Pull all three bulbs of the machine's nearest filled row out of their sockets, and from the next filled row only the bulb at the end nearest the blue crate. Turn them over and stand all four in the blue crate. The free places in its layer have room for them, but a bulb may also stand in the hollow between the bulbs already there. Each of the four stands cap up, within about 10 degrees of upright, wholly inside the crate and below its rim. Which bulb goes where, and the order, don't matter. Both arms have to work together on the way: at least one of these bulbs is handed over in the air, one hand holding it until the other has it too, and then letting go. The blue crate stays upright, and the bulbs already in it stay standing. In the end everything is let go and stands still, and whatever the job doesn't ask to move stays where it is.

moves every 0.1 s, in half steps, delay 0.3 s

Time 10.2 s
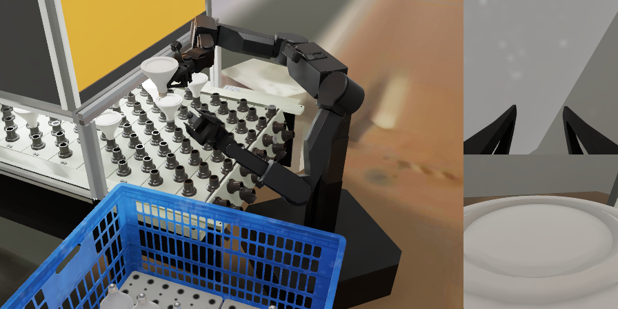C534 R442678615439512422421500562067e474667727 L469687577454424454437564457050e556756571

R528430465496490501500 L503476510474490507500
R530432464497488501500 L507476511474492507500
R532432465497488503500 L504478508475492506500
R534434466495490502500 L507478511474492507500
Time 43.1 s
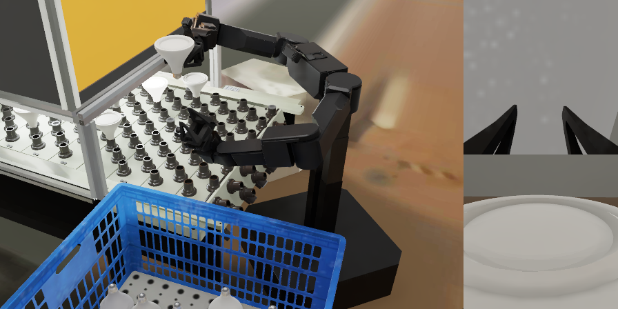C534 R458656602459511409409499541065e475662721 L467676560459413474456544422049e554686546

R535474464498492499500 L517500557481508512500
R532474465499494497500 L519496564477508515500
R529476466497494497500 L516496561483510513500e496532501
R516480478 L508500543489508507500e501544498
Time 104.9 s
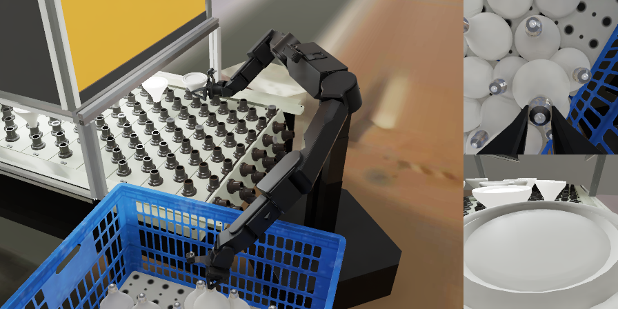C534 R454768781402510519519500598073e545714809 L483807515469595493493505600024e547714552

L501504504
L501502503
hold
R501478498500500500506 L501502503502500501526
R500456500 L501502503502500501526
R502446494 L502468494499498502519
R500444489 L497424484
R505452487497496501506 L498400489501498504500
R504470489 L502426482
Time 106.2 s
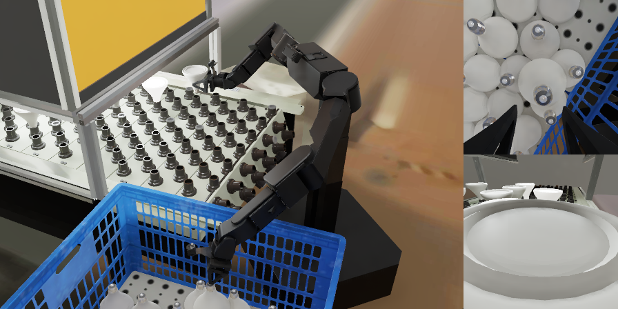C534 R456758782403512520520499598070e549705811 L484797514470595493489504599049e555704546

R567452463497498503500 L535408457503478510500
R533484463497496503500e524514498 L519442483504488508500
R507502464497494503500e501524498 L510458489502492505500
R509502476 L503458492501494504500
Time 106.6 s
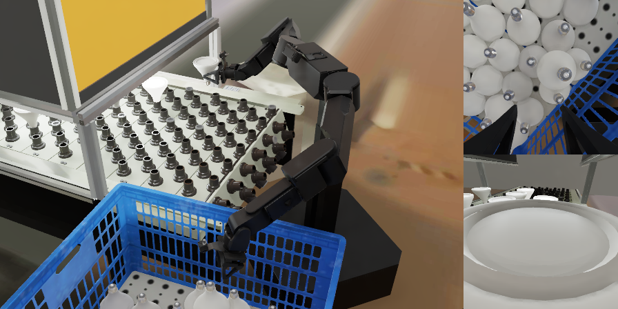C534 R471746780403512521521498598070e562701812 L495780504471595488470503595049e567695540

R511504481 L500458487500494506500
R508502484 L508464484500494506500
R507500486 L510468484500492506500
R506500485 L507468488501494504500
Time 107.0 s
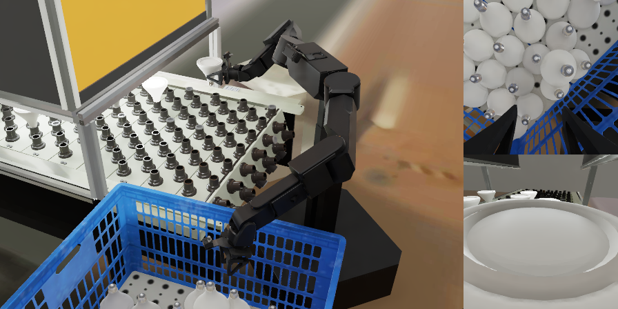C534 R474746776403510520520499598070e564703812 L497775503471595488465502594049e572692539

R506500485 L503468491501496504500
R506498483 L503466486500494506500
R505498487 L504470489500496506500
R502496488 L503476491
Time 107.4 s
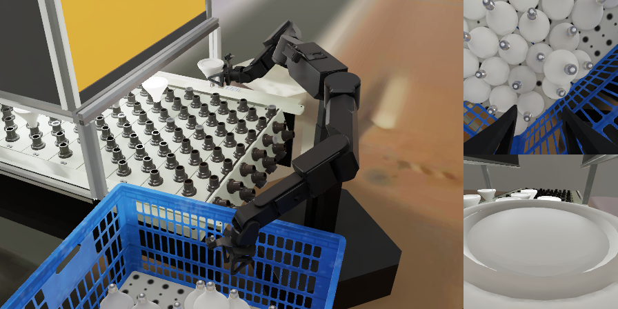C534 R475747774403511520520499598070e563704812 L499773501471595487462502592049e574691538

R499494491 L500480494
R501494492 L498480495
R501494492 L498480495
R501494492 L499486496
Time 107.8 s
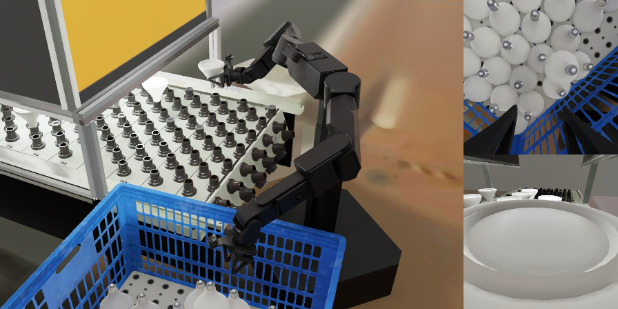C534 R476748773403511520520499598070e563705812 L499771501471595486460501592049e576690538

R500496494 L501494496
R499496497
R501498498
hold
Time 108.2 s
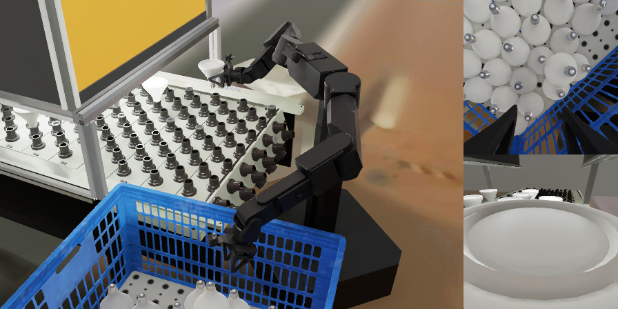C534 R476747773402510519520500598070e563705812 L499769500469594486460501592049e576689538

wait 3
R484520486500498500500 L497496497491506495500
R469540469500496500500 L496494494482510491500
R457552461501494498500 L491496497478514490500
R456548463503494497500 L495506502480516486500
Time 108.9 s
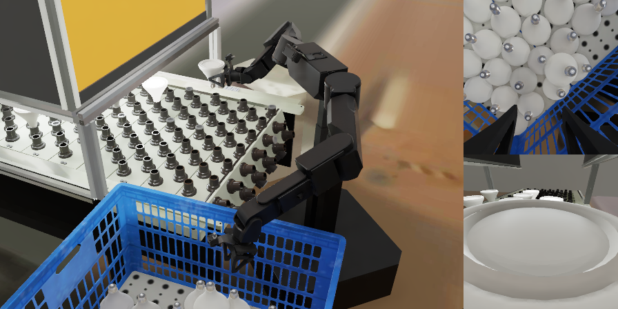C534 R476747772402510519519500598070e561706811 L499769500469594485460502592049e577689538

R456542456503492497500 L493508502478516485500
R457532454503490497500 L485502505480516486500
R458526453503490497500 L482500508479518488500
R457520450503488499500 L485498505477518487500
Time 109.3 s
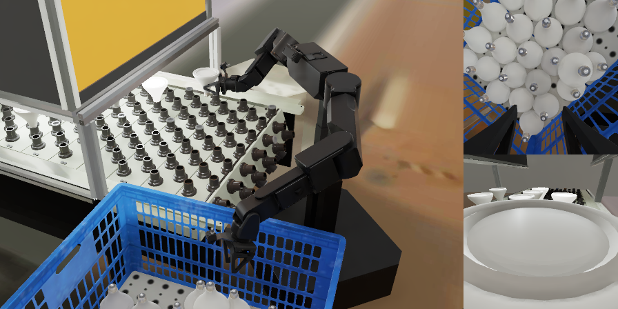C534 R468754762401509514514502599070e549714809 L500767496473593474467517593049e576687538

R457516448502488501500 L488500504479516488500
R459512449503490499500 L484496503477514487500
R462514446501488498500 L482494504476516489500
R463510444500488500500 L478492507478516490500e489506502
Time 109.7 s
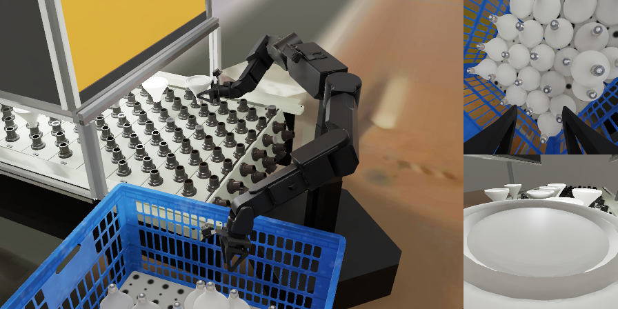C534 R460757750401510504505502600070e538720806 L498765495477589462478533592049e573686539

R464506448503490499500 L481492506476514489500e491508501
R464502442501488498500 L476490508479514494500
R466498443501488498500 L478496513478516490500
R467494443503488499500 L474492512477516492500
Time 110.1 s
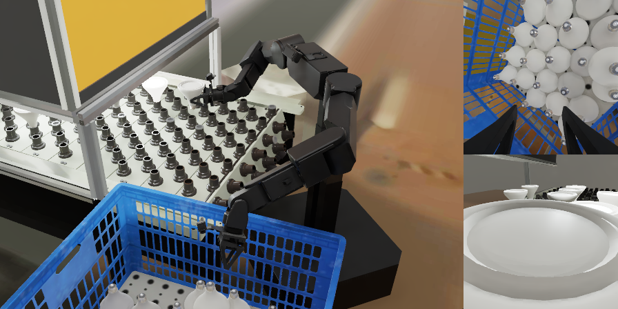C534 R453758738401510494494501600070e529725801 L495761493478583448489551585049e571685540

R468492441502488501500 L475488510476516491500
R468488441500488500500 L476482508476514491500
R470488442501488498500e456504473 L472480511477514494500e490508503
R471482440500488500500e455498473 L472480513475514493500e491512501
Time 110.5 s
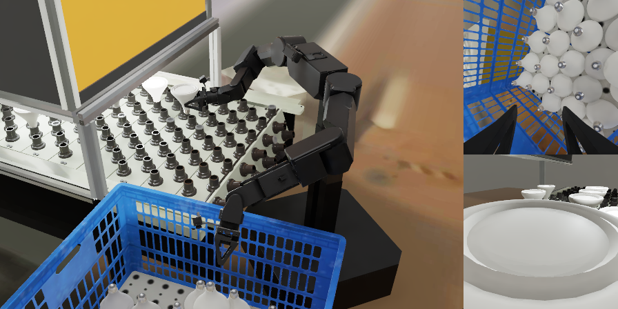C534 R447755725402510484484500599070e521729796 L492758493477574437498564577049e570685540

R471478440502486501500 L471482515480512497500
R475478440500486500500 L475486516477514494500
R474476444501488498500 L470482519476514496500
R474474444500490500500 L469484521476514496500
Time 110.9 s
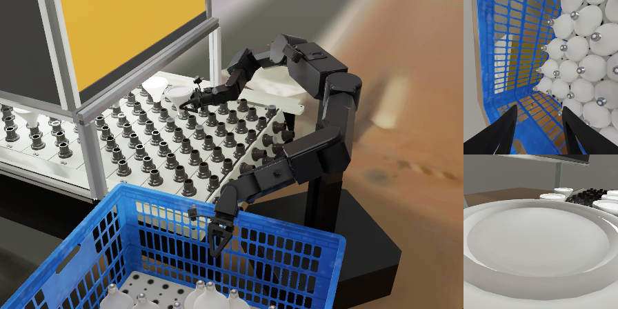C534 R443750712404510474474501597070e513730791 L488750492473562427505577564049e568685540

R474468442499488502500 L470474519474514497500
R479472441500488500500 L469470521474514497500e490506503
R478468445502490501500 L468472522476514496500e493510502
R476458432502486501500 L462464529474514501500
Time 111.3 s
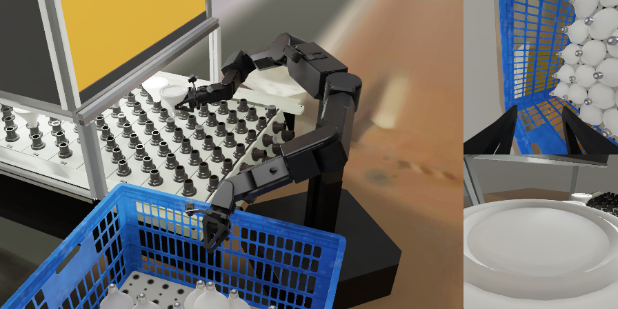C534 R439744700407510464464501593070e506730785 L483745493468549419510587549049e567685541

R476448419500482500500 L462462535466516500500
R476438415499482502500 L455458547464518500500
R478440415500482500500 L456458550464518500500
R482440417500482500500 L456446550464518504500e485504505
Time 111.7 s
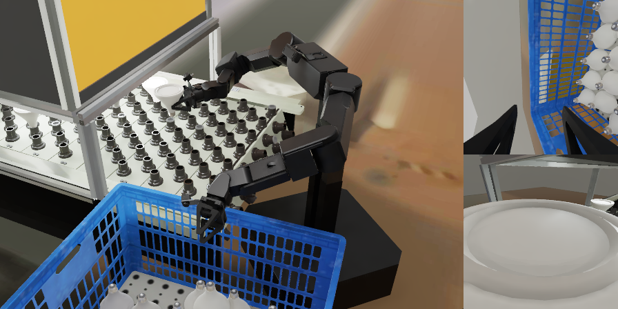C534 R436736686412511454454500589070e498728779 L478735495462531413512595528049e566684541

R483438417500484500500 L460446551463518503500e488508504
R488436417498484499500 L465448555468516507500
R492434416498482499500 L465456560466516507500
R495432420501482498500e459458444 L464452570465518508500
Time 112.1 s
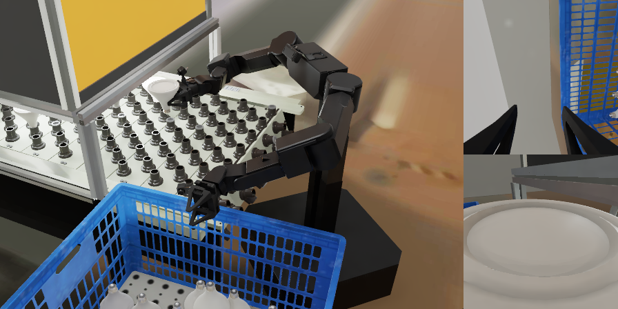C534 R434723669419510442441499581070e489725769 L471722502452505412511599499049e562683543

R497430422501484498500e459452444 L468450571465516508500
R500426423500484500500 L471446573465516508500e488506504
R505430421500482500500 L474448576464516510500e490510503
R509428424500484500500 L483450577471516515500
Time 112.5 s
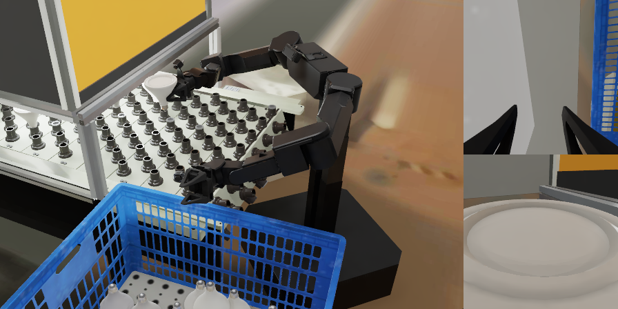C534 R435709652429510431430500572070e481719758 L466710512445479419503596473049e560683543

R509424429499484497500 L483460581468516512500
R511434436499486497500 L486466580471514511500
R507440447498490499500 L487472572476514508500e490510503
R504448455499492497500 L491474565478512509500e496514501
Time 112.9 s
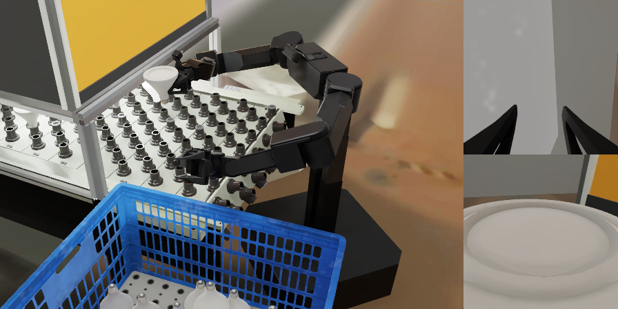C534 R439695636439511421421499561070e475710747 L463696525442454433490586449049e559682544

R506448453499492497500 L498474557481510512500
R512444451498490499500 L499484561478510509500
R513446452498490499500 L498484563479512510500
R513446454499492497500 L497482571479514510500e493514502
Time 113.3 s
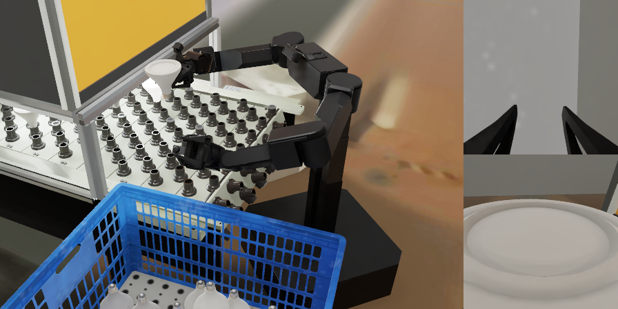C534 R443684625447511416415499553070e471704737 L462687537443437448479573435049e558682545

R515448452499492497500 L500480570478512509500e496518501
R518448451497492497500 L505480562483510513500
R522450453497492497500 L509490563481510512500
R524452451499492497500e501456458 L508490567479512511500
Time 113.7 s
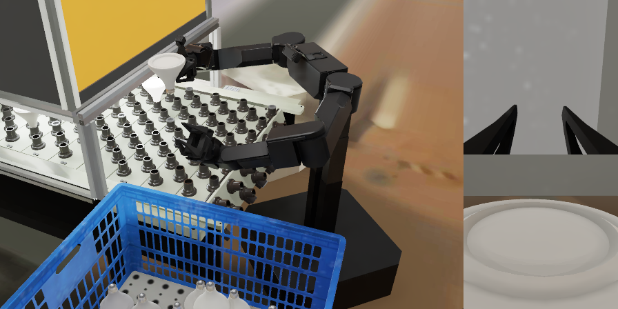C534 R448674616454511412411498546070e470697729 L464681548446424463469559425049e557683545

R525454454499492497500e502454458 L505490572479514510500e496524501
R527454455500494500500 L509490569479512511500e497532497
R532464452501492496500 L518490562484510513500
R535466451501492496500 L516496561481510512500
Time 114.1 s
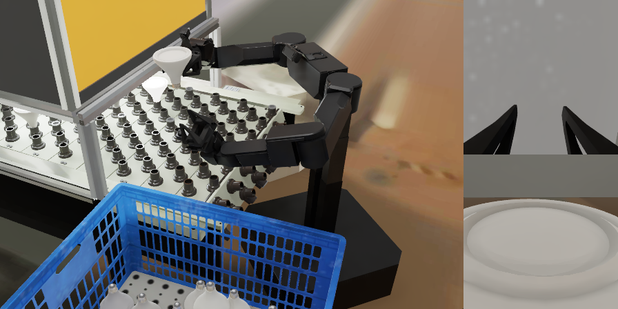C534 R455664607460510409408499540070e469691720 L467676559452415479459543419049e557684545

R536462454499494497500 L519492564480512514500
R538464454501494498500 L516496566481512512500e496532501
R537468458501494498500 L515494565481512512500e499538497
R521478472 L510500536495506509500
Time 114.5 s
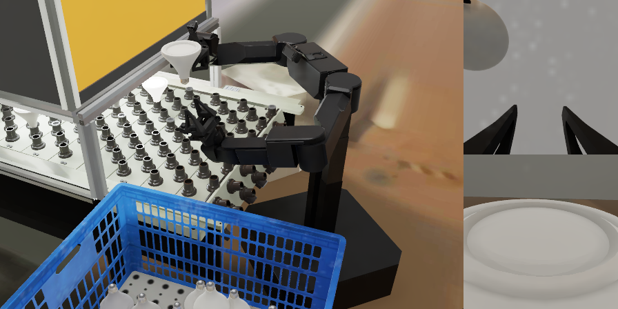C534 R463657598466510406406499534070e471684712 L471672570461408494451526417049e557687544

R512484479499498496500 L505508534492504504500
R509486480 L507502539492508505500
R512480479 L508500541492510505500e496534501
R516478480499498497500 L506502536492508505500e498542499
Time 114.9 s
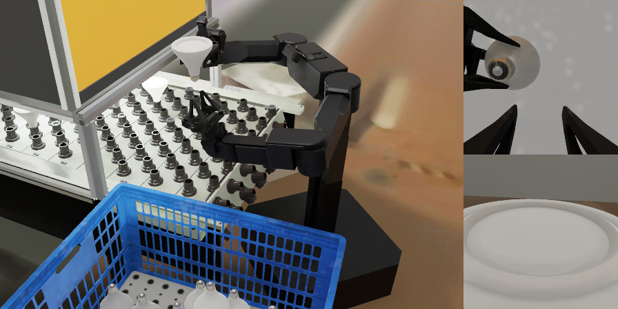C534 R471651591470510405405498530070e472679704 L474670579469405506446512416049e558690544

R507484486 L505510521499504504500
R500490489499500496500 L500510523496504501500
R502490490 L502504524497506503500
R504488489501498498500 L503504527497506503500e495530502
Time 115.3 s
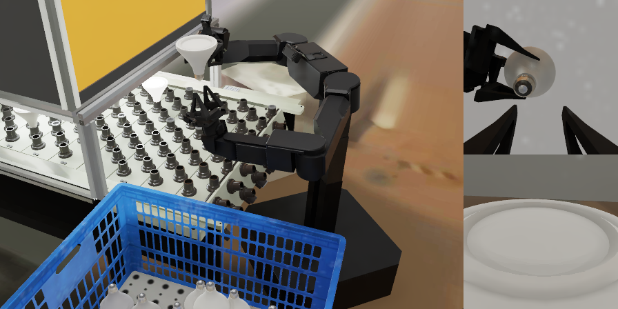C534 R475649588471510405404498529070e473676701 L477668583474404512444505418049e558694544

R504488489 L501504526495506502500e497536501
R500488489 L502508518
R496494492 L499510515
R495496496 L499506515
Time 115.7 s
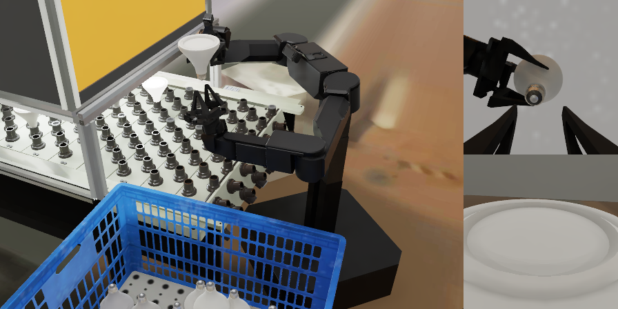C534 R477647586473510404404498527070e474675699 L477668586476404516442500418049e558696544

R492496499 L498508512
R492496499 L496508511
R492496499 L496510511
R492496499 L496510511
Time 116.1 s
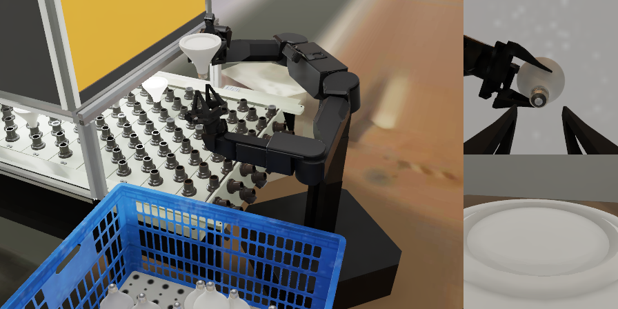C534 R478647585473510404404498527070e475674698 L478668587477404517442500419049e558698544

R494498498 L497508509
L498506506
hold
hold
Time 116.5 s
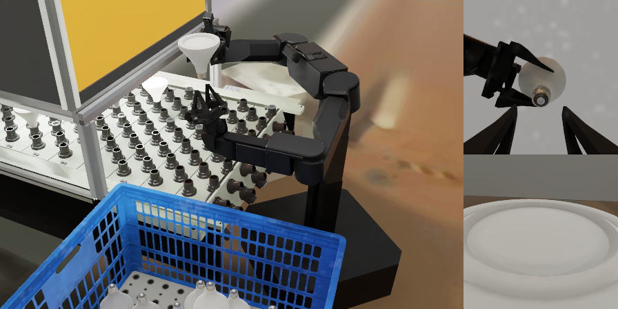C534 R477646585472510404404499528070e475674698 L478668588477404517441500419049e558698544

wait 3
L499480496499500496500
L502460490502500490500
L506448485505500493500
L512442485
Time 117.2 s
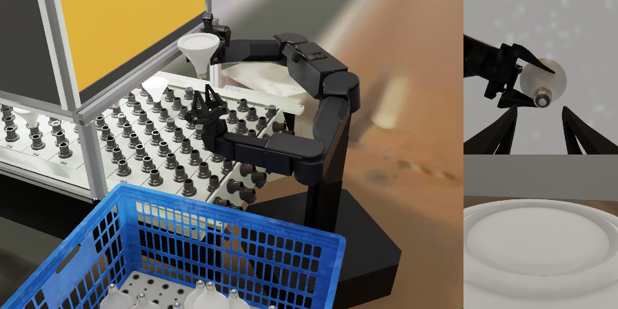C534 R477646585472511404404499528070e475674698 L477669589475405518441500419049e558698544

L505452487
L504458489
L504470489
L506480489
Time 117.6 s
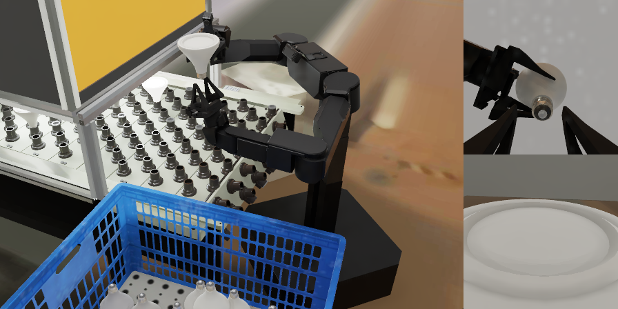C534 R477646585472511404404499528070e475674698 L476662589471406517440504420049e559696543

L504490489503498499494
L504490489503498499494
L506490489500498500488
L504490489500496500488
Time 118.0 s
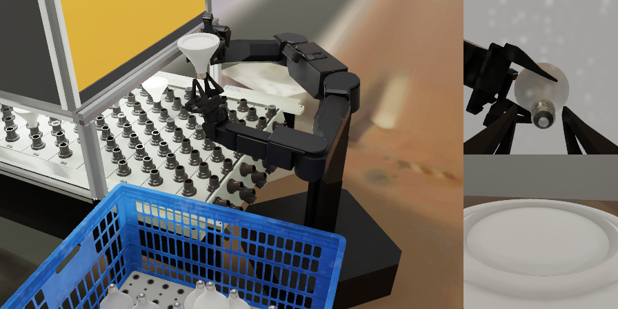C534 R477646585472511404404499528070e475674698 L476659589471406517440504420048e559694543

L503492491500498500488
L501496496502500501488
L500498500500500500488
L500498500500500500488
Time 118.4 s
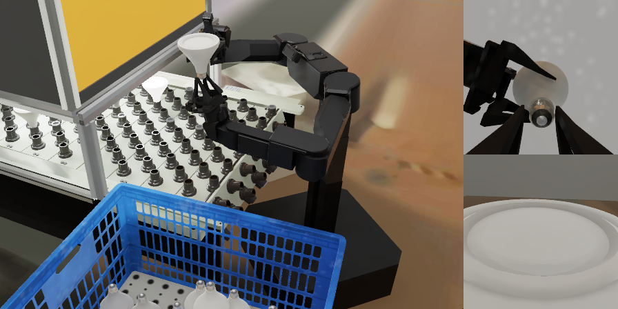C534 R477646585472511404404499528070e475674698 L477658588471406517441504420031e560694543

L500498500500500500494
L500498500500500500494
L500498500500500500494
L500498500500500500504
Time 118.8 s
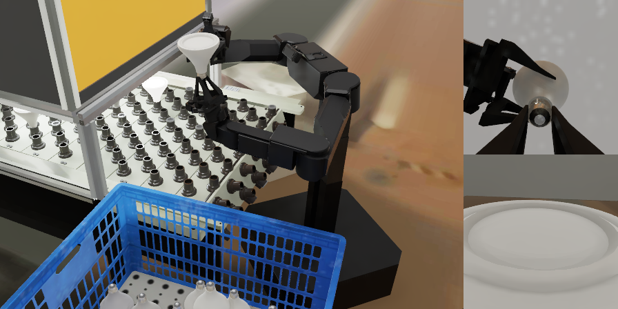C534 R477646585473511404404499528070e475674698 L477658588471406517440504420025e560694543

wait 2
R500500500500500500530
R500500500500500500530
R500500500500500500520
hold
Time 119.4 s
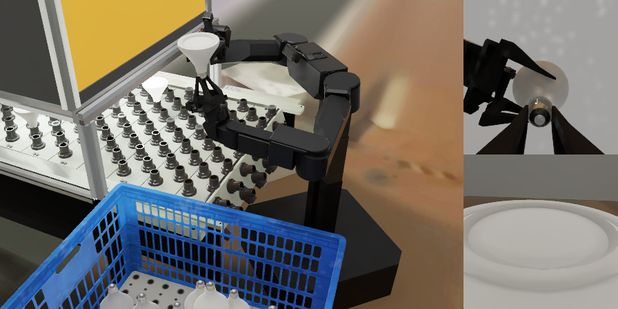C534 R477646585472510404404499528074e475674698 L477658588471406517440505420025e560694543

hold
hold
hold
R503502510 L494504470513496494500
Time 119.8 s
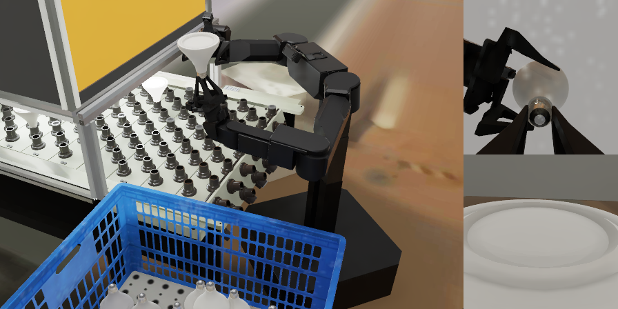C534 R477646585472510404404499528098e475674698 L477658588471406517440504420025e560694543

R506504519 L486506439525494490500
R509504522 L492508442520492492500
R509504527 L487510436521492489500
R509506529 L481516425526490486500
R508508524 L487512436521490490500
R508510524 L487514431523490489500
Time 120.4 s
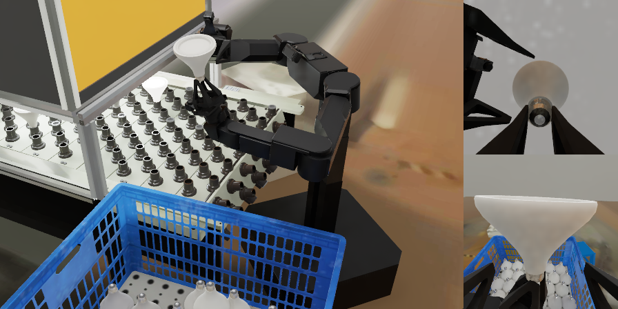C534 R477646587472510405404499528098e474674699 L475657580465406503443519420025e562694542

R507512526 L488518423526490488500
R507510526 L492516433521490490500
R506512525 L494520430522488491500
R506514525 L493522425527488491500
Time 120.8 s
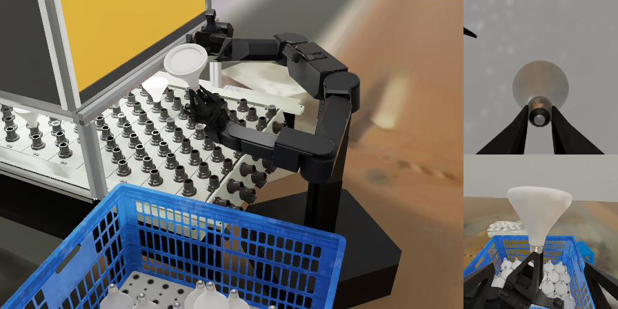C534 R479646591472510405404499528098e474675702 L472659568457411485448538423025e564695541

R503516522501500498500 L494522434521490490500
R502514524503500499500 L498526431521490490500
R504514525503500499500 L499530421528488489500
R502512524 L499526432522488491500
